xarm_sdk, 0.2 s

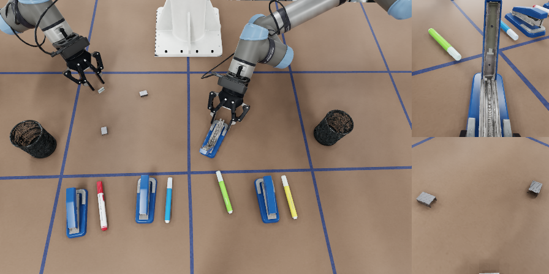R 276 -329 28, 40 37 -84, 68 -73 0, 40. L 442 99 20, 63 -32 -70, -45 -89 0, 56. Camera 852 -10 807, -42 6 -91, 5 100 5
right.set_servo_cartesian([275.7, -328.9, 27.5, 180.0, -32.9, 42.9])
right.set_gripper_position(384)
left.set_servo_cartesian([441.8, 99.2, 19.9, 179.7, -45.3, -26.5])
left.set_gripper_position(543)

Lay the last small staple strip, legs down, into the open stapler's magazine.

right.set_servo_cartesian([281.0, -323.3, 17.6, 180.1, -33.1, 43.3])
right.set_gripper_position(390)
left.set_servo_cartesian([441.9, 100.9, 17.9, 180.1, -45.1, -26.7])
left.set_gripper_position(155)
